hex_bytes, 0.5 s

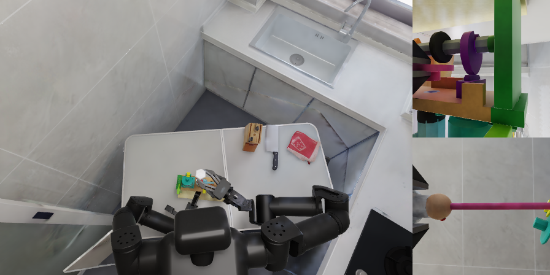R -19 1002 203, -82 -4 57, -57 -2 -82, 42. L -43 1281 179, 39 2 92, 3 -100 1, 8. Camera 1373, 0 93 35, 100 0 0

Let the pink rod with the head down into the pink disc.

8A58027FC800800800B92800800800800800800F21
